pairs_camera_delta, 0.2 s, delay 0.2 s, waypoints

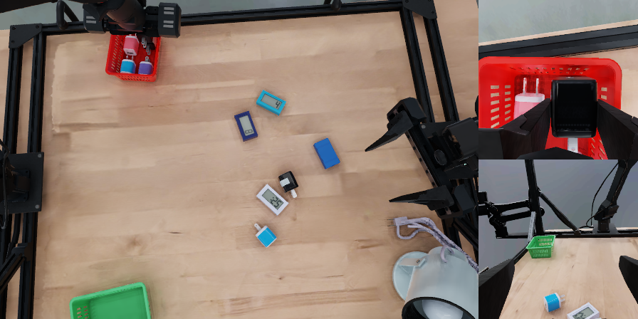R 221 20 510, -94 32 -9, -33 -90 28, 80. L -210 -284 736, 1 -7 100, 100 6 -1, 31. Camera 722, 0 -21 -98

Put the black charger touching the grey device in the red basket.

R: position x=+0 y=+0 z=+0 rotation rx=+0.0 ry=+0.0 rz=+0.0 | L: position x=-1 y=+0 z=+1 rotation rx=+0.0 ry=-0.1 rz=+0.0 grip=+4
